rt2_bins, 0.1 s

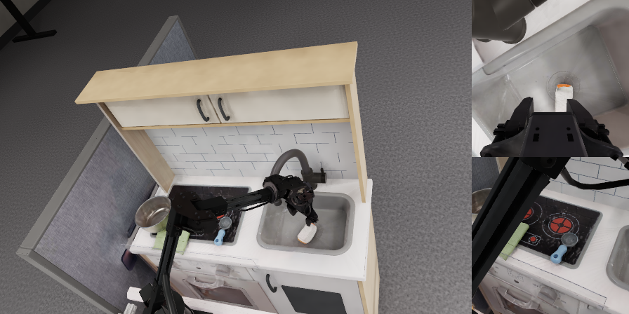R 335 -238 75, 9 12 -99, -45 -88 -15, 43. Camera -185 -508 952, 57 42 -70, 28 -91 -31

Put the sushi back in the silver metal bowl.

0 128 129 126 127 128 130 38
